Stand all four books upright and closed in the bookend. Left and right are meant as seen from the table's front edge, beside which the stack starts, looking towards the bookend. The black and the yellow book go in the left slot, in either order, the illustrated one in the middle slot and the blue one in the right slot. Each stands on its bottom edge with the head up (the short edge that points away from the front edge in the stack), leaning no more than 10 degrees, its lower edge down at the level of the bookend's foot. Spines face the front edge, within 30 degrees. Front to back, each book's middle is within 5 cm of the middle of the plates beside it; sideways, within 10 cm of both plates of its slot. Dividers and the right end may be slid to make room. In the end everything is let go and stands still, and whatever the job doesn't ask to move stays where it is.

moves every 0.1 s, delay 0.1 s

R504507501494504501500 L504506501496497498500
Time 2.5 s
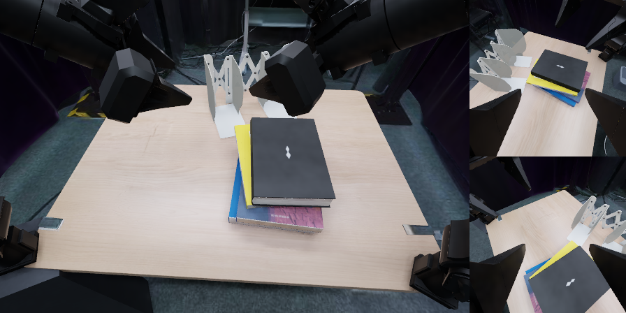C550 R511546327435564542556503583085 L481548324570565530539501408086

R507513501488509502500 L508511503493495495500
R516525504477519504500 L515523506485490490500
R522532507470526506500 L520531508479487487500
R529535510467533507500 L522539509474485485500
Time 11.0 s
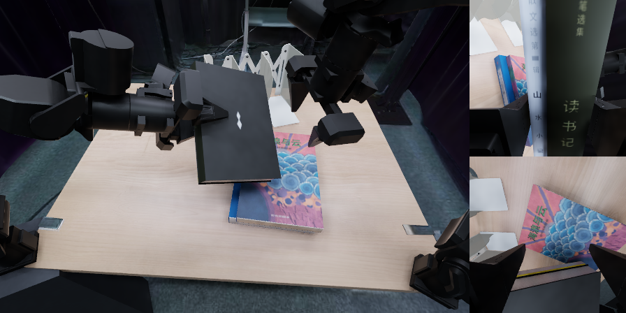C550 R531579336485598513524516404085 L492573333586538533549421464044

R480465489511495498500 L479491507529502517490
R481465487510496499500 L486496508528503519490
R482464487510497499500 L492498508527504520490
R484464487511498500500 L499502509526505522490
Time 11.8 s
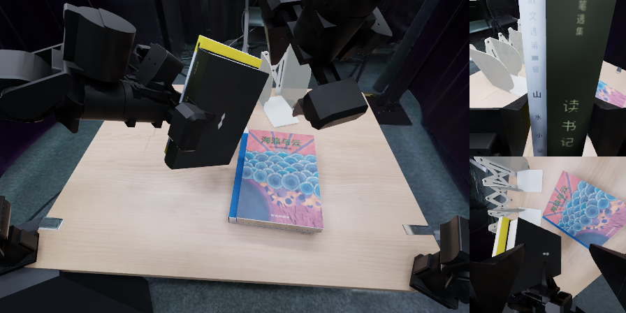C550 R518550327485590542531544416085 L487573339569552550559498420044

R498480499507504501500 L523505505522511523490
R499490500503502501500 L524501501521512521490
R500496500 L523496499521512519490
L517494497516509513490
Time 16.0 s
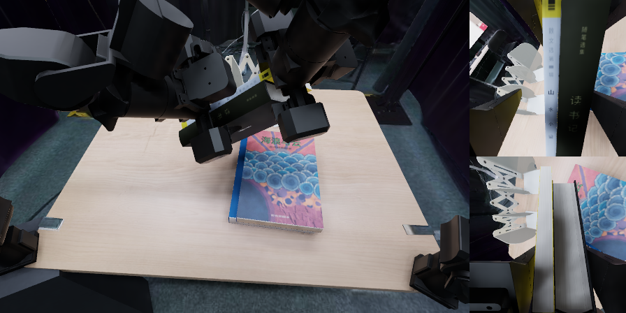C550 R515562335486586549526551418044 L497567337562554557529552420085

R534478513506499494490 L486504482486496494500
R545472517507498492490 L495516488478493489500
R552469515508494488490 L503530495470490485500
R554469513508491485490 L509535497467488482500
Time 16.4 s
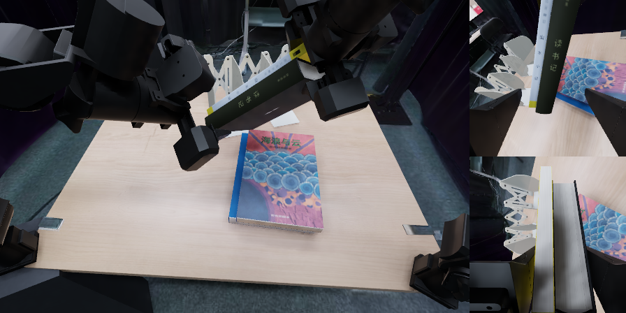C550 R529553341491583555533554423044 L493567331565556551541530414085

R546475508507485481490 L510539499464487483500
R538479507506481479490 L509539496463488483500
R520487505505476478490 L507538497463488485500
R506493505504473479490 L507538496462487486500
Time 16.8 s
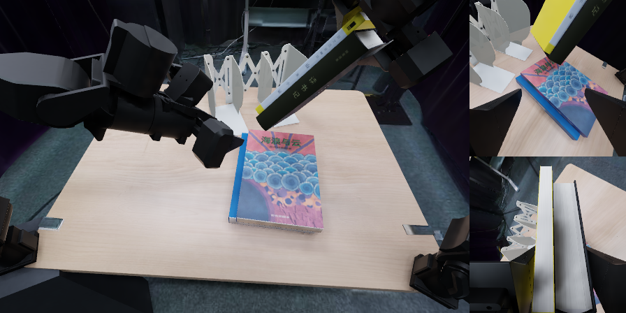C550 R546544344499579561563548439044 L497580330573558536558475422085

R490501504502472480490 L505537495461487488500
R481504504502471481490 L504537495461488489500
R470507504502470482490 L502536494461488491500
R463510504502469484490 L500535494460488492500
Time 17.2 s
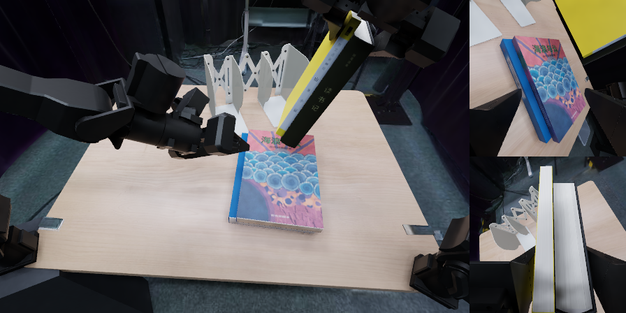C550 R542544346494579562592529472044 L499592329579558521561432459085

R455512502504469485490 L499529494466490494500
R449513500505469486490 L499524494473493495500
R447511498507470489490 L498516495485496499500
R446508498508472491490 L498511496492499501500
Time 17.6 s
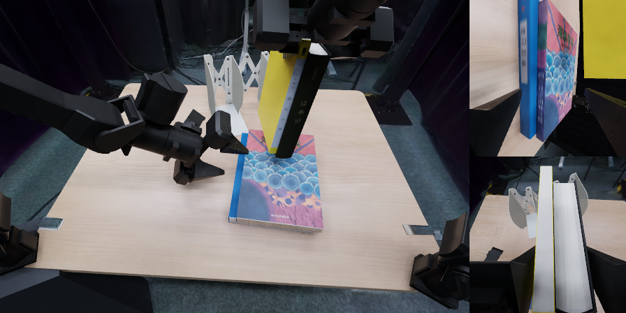C550 R523550346483578560598510515044 L500600328583555509555417499085

R459503498508480495490 L498508497497500502500
R471499499506486498490 L498507498
R487497500503494500490 L498507497
R496497501 L498507497
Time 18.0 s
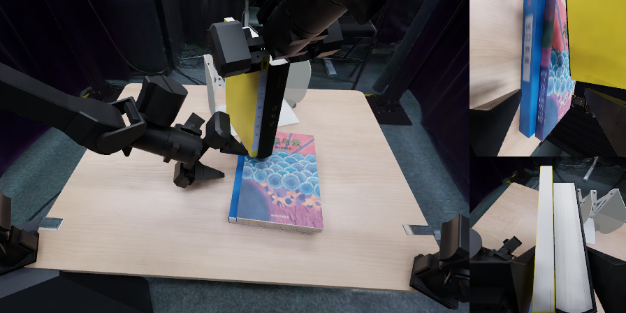C550 R508552345471575560591502541044 L500600328583555508555417503085

L498507498
R500498501 L499505498
R500498501 L499502499
R500498501
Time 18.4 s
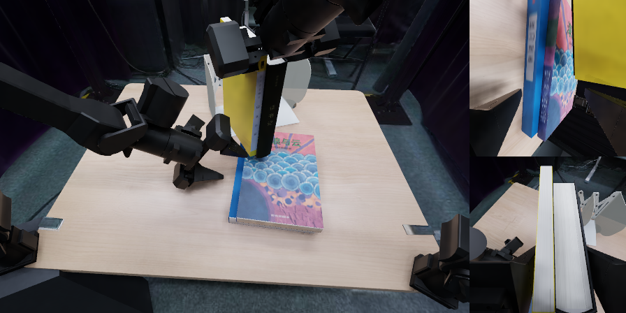C550 R507552345471574560591501542044 L499602327582557507556418503085

hold
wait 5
R498501505
R497501510500502500490
R492502521501504500490
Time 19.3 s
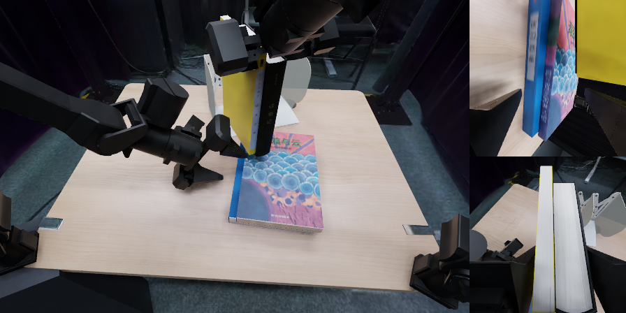C550 R507551347471574561591502541044 L499602327582557507557418503085

R488503528501505500490
R486504534500505500490
R486504535500506500490
R486503534501506500490
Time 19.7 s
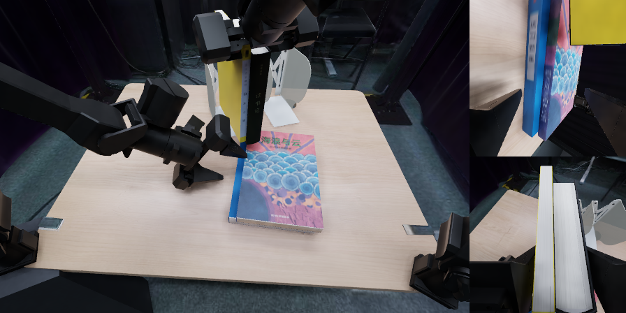C550 R502553358475574563593501536044 L499602327582557507557418503085

R487503532501505500490
R489506527500504500490
R490508524500504501490
R493513519500503500490
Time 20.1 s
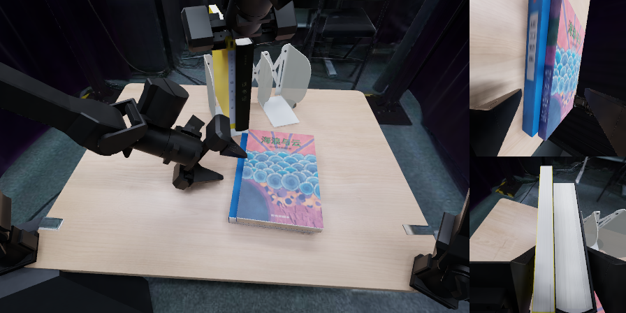C550 R497556370480574565596500529044 L499602327582557507557418503085

R494516515500502500490
R496515512
R497514510
R498512507
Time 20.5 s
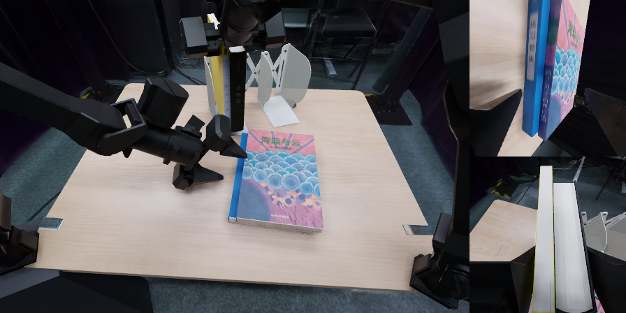C550 R495562376482574565596501527044 L499602327582557507557418503085

R498513505
R499512504
R498511502
R499509501
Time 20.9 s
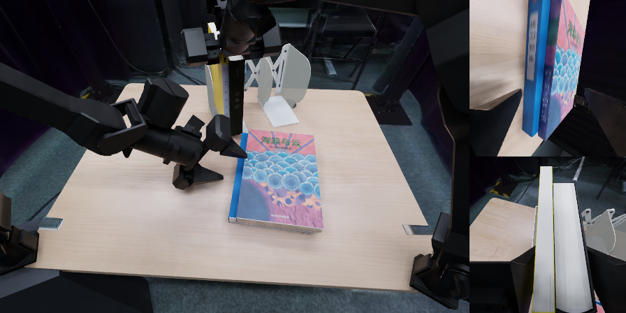C550 R495568378482574565596501526044 L499602327582557507557418503085

R500508500
R500507500500500499490
R500507499
R500506499499500499525
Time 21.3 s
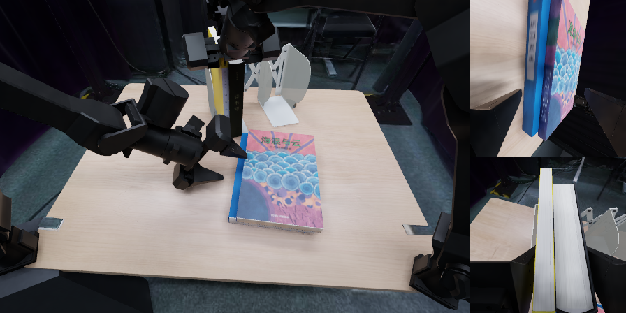C550 R494569378481573566596501526044 L499602327582557507557418503085

R501506499498500499525
R500505499498500499520
R500507499
R500509499
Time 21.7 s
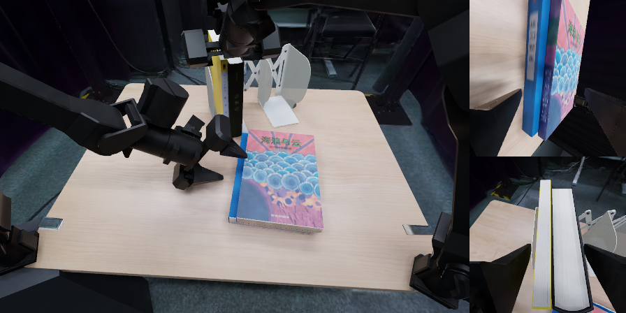C550 R494568379481572567597501526069 L499602327582557507557418503085

R500508498
R500506499
R501503500
hold
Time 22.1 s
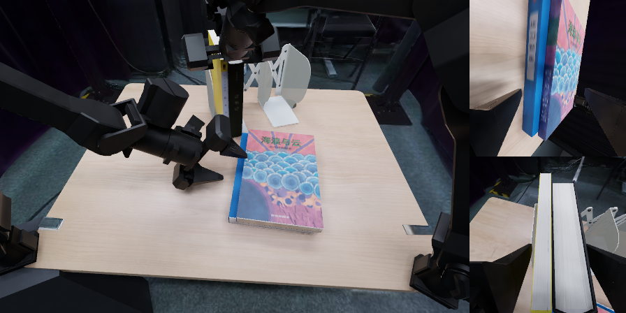C550 R494570379482573566597500526068 L499602327582557507557418503085

hold
hold
hold
R501495495
R502490491 L500498500
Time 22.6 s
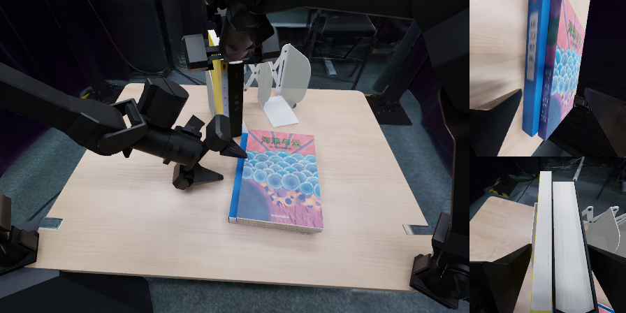C550 R495570378482574565597500526068 L499602327582557507557418503085

R505481482498500500500 L500496501500500498500
R507474475496500500500 L500495501
R513477467491504506500 L499495501501499499500
R518484463487507511500 L499495501
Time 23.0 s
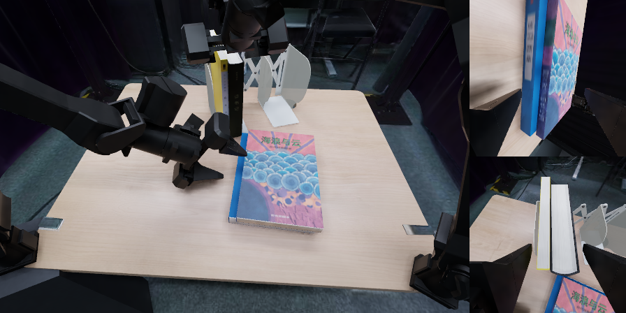C550 R497562371482576562597502525068 L499600327583555507555417503085

R528505463480516517508 L500495500500499499500
R536519464476523521508 L500497500
R543534470473529520510 L499500500500498499500
R545539475473531518500 L499502499
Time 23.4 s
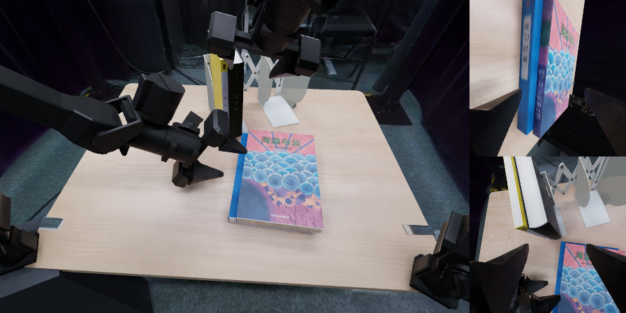C550 R509564356477586545596528495077 L499599327583554508554416503085

R548542479474533514508 L499504499500499501500
R549543480475535513506 L500505499
R548542479476536511505 L501506499499499502500
R547542476476538511500 L500507498
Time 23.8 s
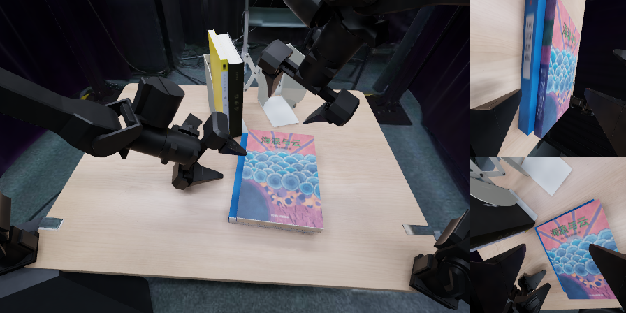C550 R527578348476593527578535449084 L499600327583555509555416504085

R545538473476540511500 L500505499
R543536472477541512500 L499505500
R538531473480540512500 L500503500
R533528472481538512500
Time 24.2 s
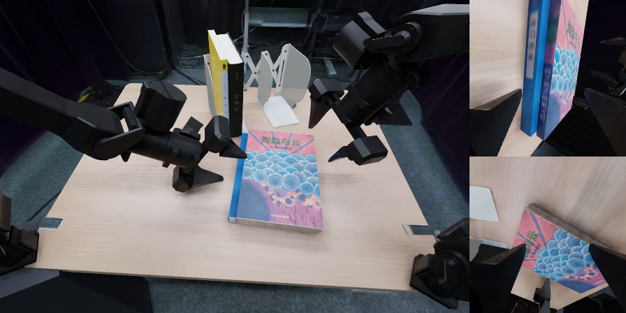C550 R547595336471595509525517405084 L499602326582556510556417505085

R522519479486529509500
R514512485490521506500
R505504493496508503500
R501501498499503501500
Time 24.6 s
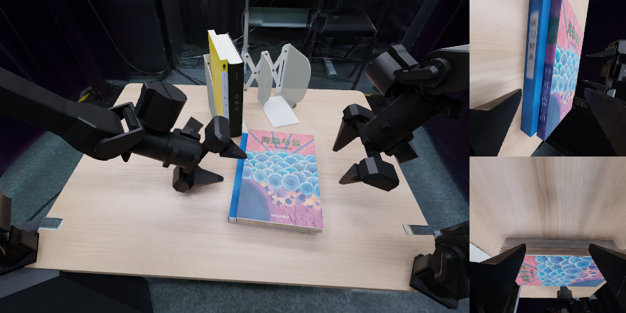C550 R555601329464593505489501401084 L499602326582556510556417505085

hold
hold
hold
hold
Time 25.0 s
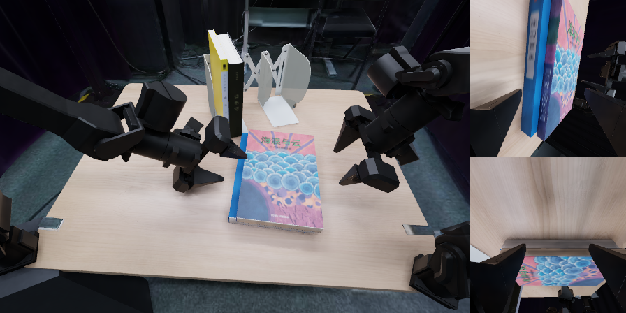C550 R555602328463593505487500401084 L499602326582556510556417505085

R498502500 L502502501
R495505501 L504503500
R489509502 L508506501
R485512503 L511508502
R484512502 L511507502
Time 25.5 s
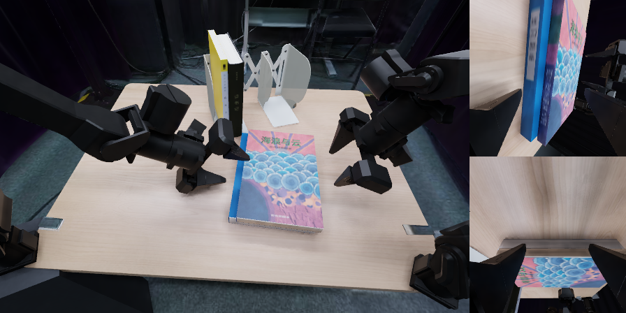C550 R552604329463593505487500401084 L501604326582556509556417505085

R485509503 L509505501
R486505503500497500500 L504502500
R485502505500495501500
R484500506500493500500
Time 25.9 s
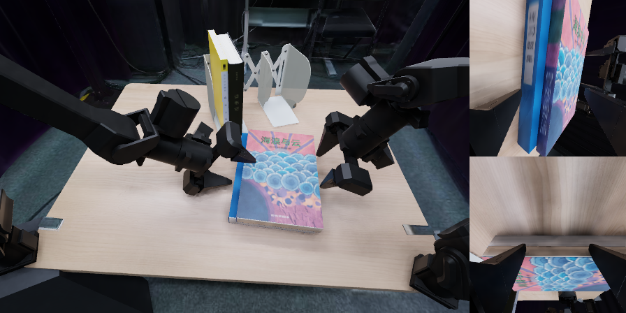C550 R546607330463593504488500401084 L504606327582556509556417505085

R482500507500492500500
R481499507500491500500
R482500506500491500500
R482500506500491501500
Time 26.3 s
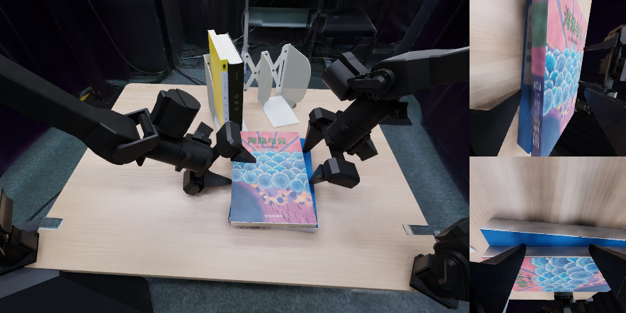C550 R540607333463593501499500400084 L504606327582556510556417505085

R482500506500492501500
R487499505500494500500
R491500503500495500500
R496500501
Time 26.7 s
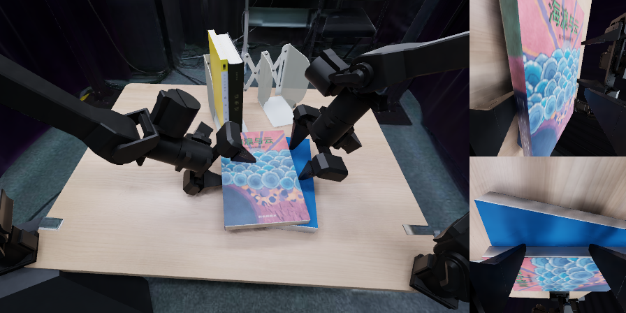C550 R534607335463593497509500400084 L504606327582556510556417505085

R498500500
hold
hold
L500496500
L500492499
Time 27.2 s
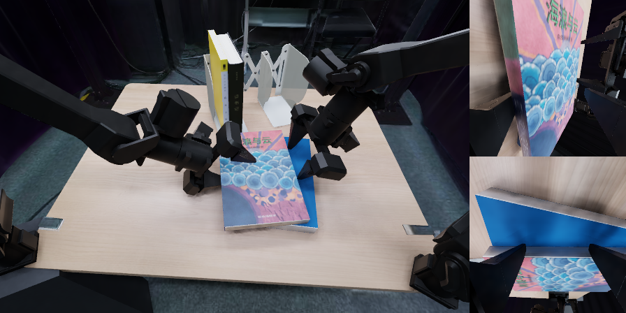C550 R533607335463593497511501401084 L504605327582556510556417505085

R501500500 L501483500500500498495
L502476500500500496495
R502500501 L504470501501500492482
R502500500 L505468501502500488486
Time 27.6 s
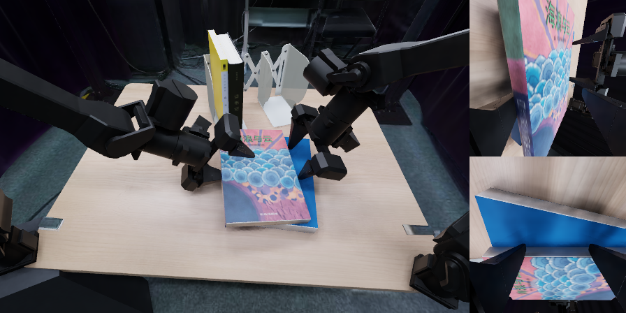C550 R534607335463593496511500401084 L504600327583554510554416506075

R502500500 L506477501501500491478
L508485501501500494491
L510497501500500499476
L513504501500501502492
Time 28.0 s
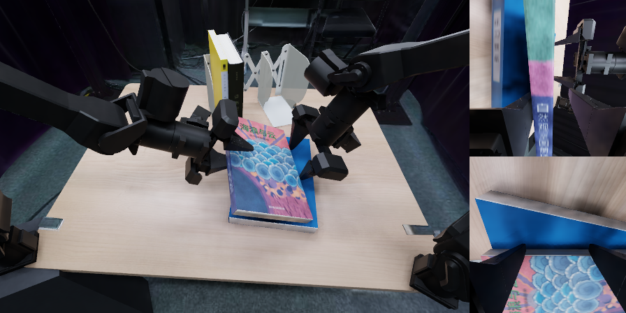C550 R534607335463593496511500401084 L507592327588546511545411505043

R504498499 L511506502500500504460
R507496498 L509504501500500503473
R512494495 L505501501500500501477
R514493494 L503499500500500500485
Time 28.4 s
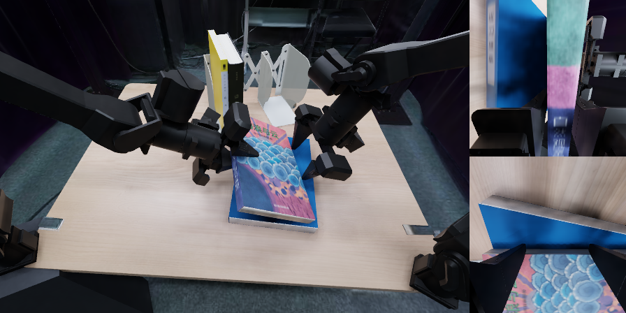C550 R536606335463593496511500401084 L510595327586550510549413505016

R513495494 L501499500501500500485
R510497496 L500499501501500499485
R505498497 L500498501
R502500498
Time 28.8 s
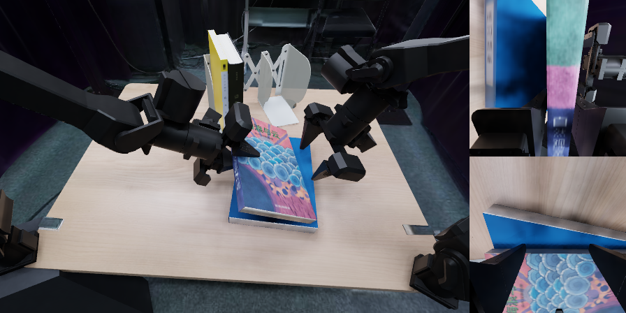C550 R540604333462593496511500401085 L510595327586549510549413505016

hold
R502501500
hold
R502493502501500498500 L499493500
R503486503503500497500 L498488500501500501490
R502471506506499495496 L488473499508502503490
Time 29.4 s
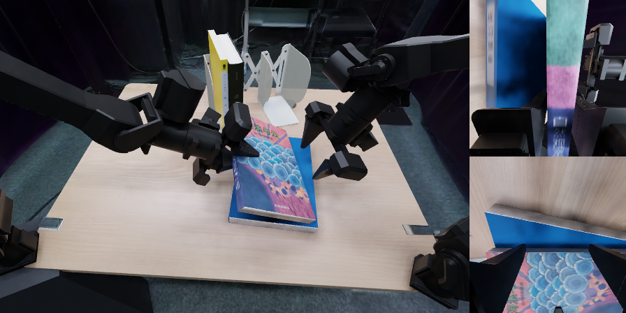C550 R540602333463593497511501401085 L510594328586550510550413505016

R503461506508499493500 L479461498513503505490
R498452505510497493493 L467457498522506508490
R495451500510496493500 L461458498527507510490
R488450497510495494494 L461464500530509512490
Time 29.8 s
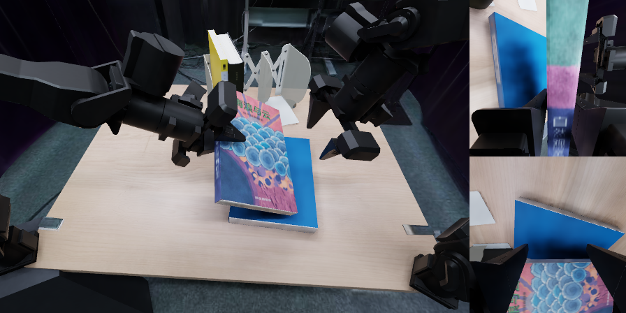C550 R540587335471596506515511402078 L500580327582555516557420483016

R484452494509494495494 L465468502531511512490
R480454491510494496500 L474476505531512512490
R478455490510494497500 L481480507530512512490
R478456489510494498500 L490485509530512513490
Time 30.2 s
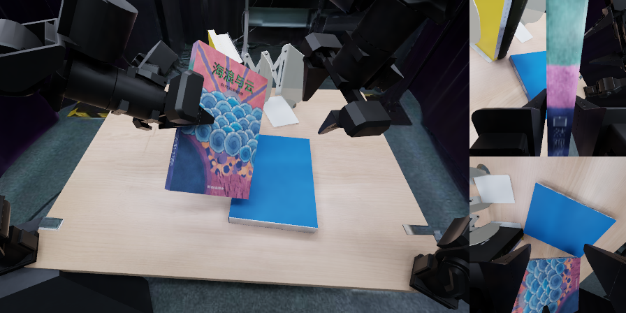C550 R533568332476596517525523406071 L488569328576560526562446444016

R479455490511495500500 L496488510530513513490
R484454491512497501500 L505492510529513514490
R488453493513499502500 L510495511529512515490
R495460496511500502500 L516499510529512516490
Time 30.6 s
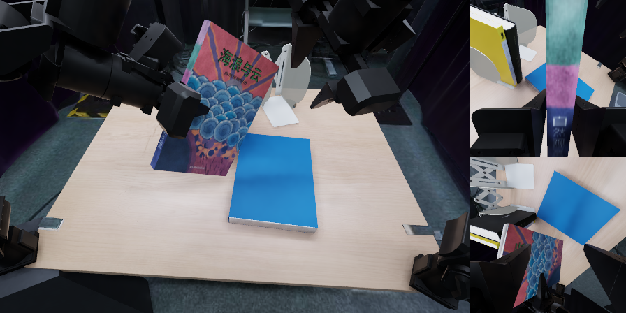C550 R525550328474592530531537412071 L487566332570561537555486418016

R498469498508500502500 L519502509528511516490
R500483500504501501500 L523504506527511516490
R501493500 L525506504526509516490
L519504502519507512490
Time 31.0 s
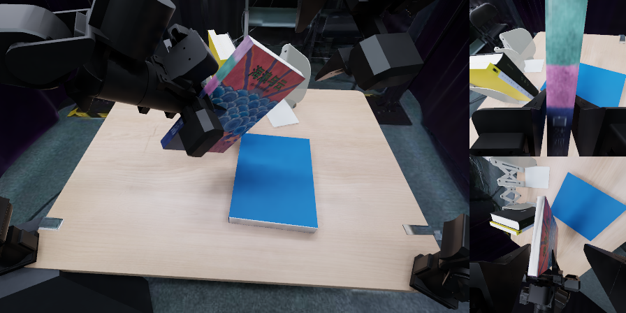C550 R524539327472588539530546416071 L495568335563561548538530413015

L514502500513505508490
L506500501506502503490
L503499500
L501498501
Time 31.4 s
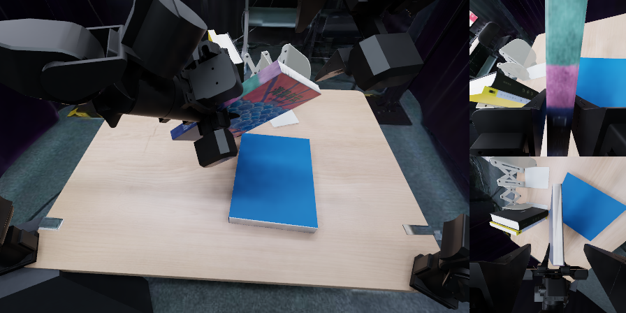C550 R524539327473588539530546416071 L499569335560559553528547416015

L500498501
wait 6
R498504501
R496508502
R493517505501500500492
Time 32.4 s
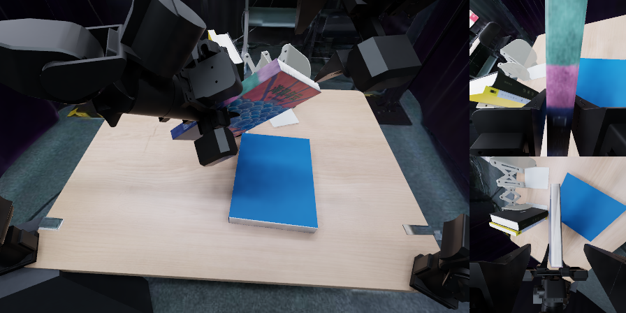C550 R524540328473588539530546416071 L499569336561559554529547416015

R491523509501501501492
R489529512500501501486
R490530513
R491525511500499500490
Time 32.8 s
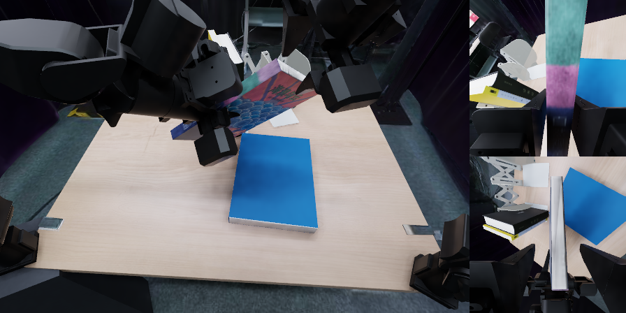C550 R520550331473588540528547416053 L499569336561559554529547416015

R493519509
R496510505
R498505502
R499502500500500500460
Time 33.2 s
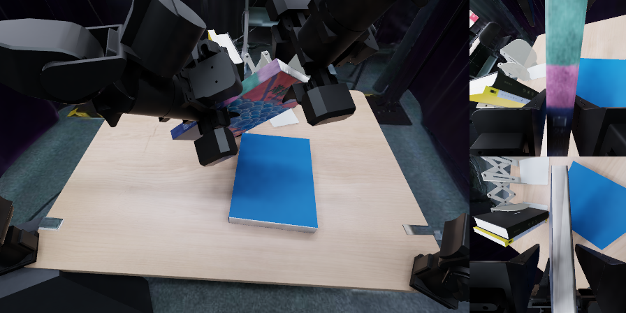C550 R518556334473588540528547416047 L499569336561559554529547416015

R500501500500500500460
R500500499500500500465
R500499500500500500484
R499500500500500500485
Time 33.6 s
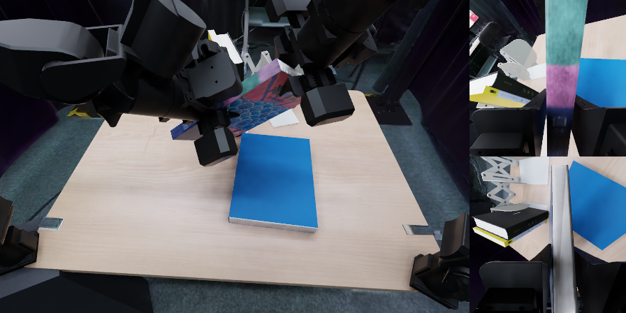C550 R518557334473588540528547416016 L499569336561559554529547416015

R500500500500500500485
R500500499500500500485
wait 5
R500499500 L500500500500500500540
L500500499500500500540
L500501500500500501540
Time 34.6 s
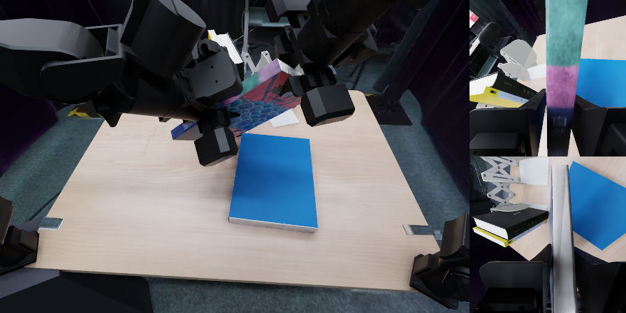C550 R518557334474588539529546416016 L500568336561558554529547417030

R499497501 L500505499499500502519
R499497501 L499503499
R499498501501500501490
L494496494
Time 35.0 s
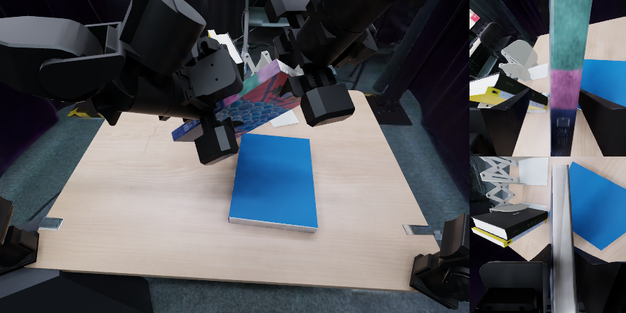C550 R518557334473588539529546416016 L499568336561558554529547417061

L489491489
R507496502503496497490 L482487483499499500500
R513493505505493494490 L478487479498498499500
R521490509509487488490 L485505478492495495500
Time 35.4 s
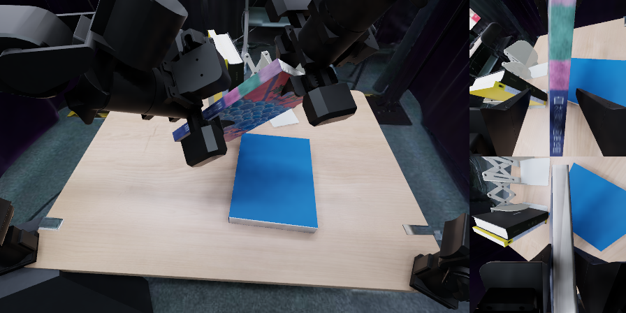C550 R519556335474588540532547418016 L495564331561558554530546416061

R526487512511482483490 L494522479487492491500
R522489513512477480490 L509537472480489484509
R516491512511475479490 L518542466476488478509
R506495512510473480490 L524534454472490473511
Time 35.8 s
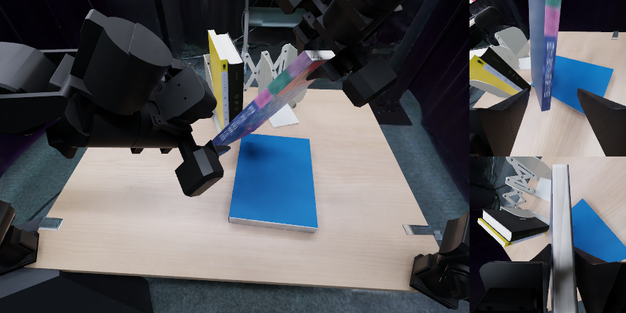C550 R528552340482586547563547438016 L494572320564558550546522414068

R500497513508472481490 L525524447470493471505
R493500514508472481490 L525512440468496471509
R488501515508472482490 L522508437467499472505
R486502517508472482490 L517505435465501474507
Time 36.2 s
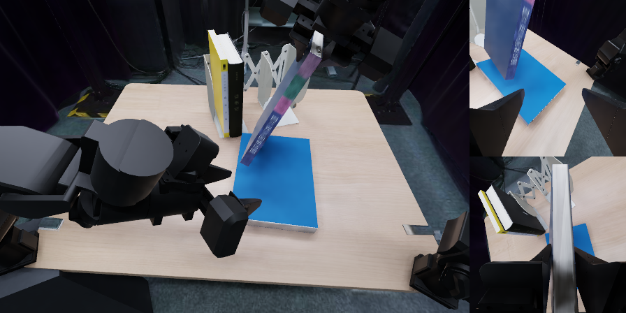C550 R528551344484586549588534468016 L503581302579549537554475420078

R485501519508472482490 L513506434463502476500
R490499520508474483490 L507515438460502480500
R493497521509476484490 L503524443459502483500
R497497517507483489490 L496539459461500489500
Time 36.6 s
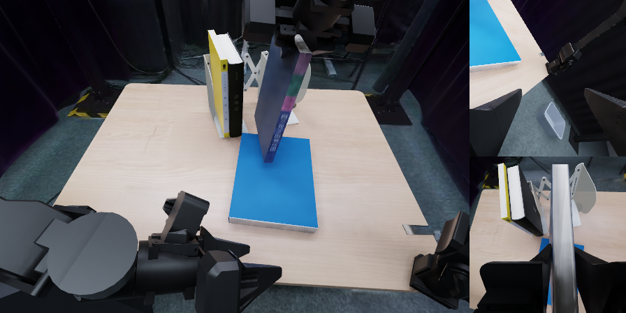C550 R522551352485584552599511512016 L510585272594531514533419452085

R500496512505489493490 L492550473464498494500
R501498505502496497490 L488556494474495501500
R500499502 L486556506481493504500
L488542510489494505500
